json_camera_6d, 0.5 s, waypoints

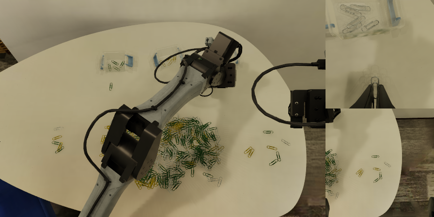R 303 2 608, 5 1 100, 100 1 -5, 98. L 181 -92 932, 40 -2 92, 92 3 -40, 7. Camera 853, -4 -44 -90
{"right": {"position": [0.303, 0.002, 0.608], "rotation": [0.008, -1.000, 0.010, 0.999, 0.007, -0.054], "gripper": 0.098}, "left": {"position": [0.181, -0.092, 0.932], "rotation": [0.019, -1.000, -0.025, 0.918, 0.027, -0.395], "gripper": 0.007}}

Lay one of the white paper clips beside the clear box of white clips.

{"right": {"position": [0.303, 0.002, 0.608], "rotation": [0.008, -1.000, 0.010, 0.999, 0.007, -0.053], "gripper": 0.098}, "left": {"position": [0.183, -0.089, 0.954], "rotation": [0.005, -0.999, -0.045, 0.927, 0.022, -0.375], "gripper": 0.006}}
